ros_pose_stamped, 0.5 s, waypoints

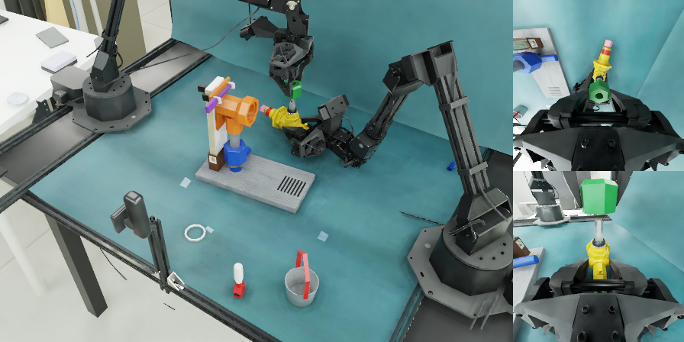R 192 24 31, 22 97 -11, 98 -22 -1, 40. L 194 35 142, 0 -4 -100, 100 8 0, 41. Camera -682 -439 796, 61 40 -69, 55 -84 0
right_pose: {position: {x: 0.1919, y: 0.0235, z: 0.0308}, orientation: {x: -0.582, y: -0.463, z: -0.521, w: 0.420}}
right_gripper: {position: 0.0399}
left_pose: {position: {x: 0.1941, y: 0.0347, z: 0.1416}, orientation: {x: 0.677, y: 0.736, z: -0.016, w: 0.014}}
left_gripper: {position: 0.0415}

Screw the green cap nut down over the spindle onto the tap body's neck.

right_pose: {position: {x: 0.1901, y: 0.0230, z: 0.0299}, orientation: {x: -0.583, y: -0.466, z: -0.516, w: 0.421}}
right_gripper: {position: 0.0000}
left_pose: {position: {x: 0.1936, y: 0.0335, z: 0.1247}, orientation: {x: 0.676, y: 0.737, z: -0.012, w: 0.020}}
left_gripper: {position: 0.0343}
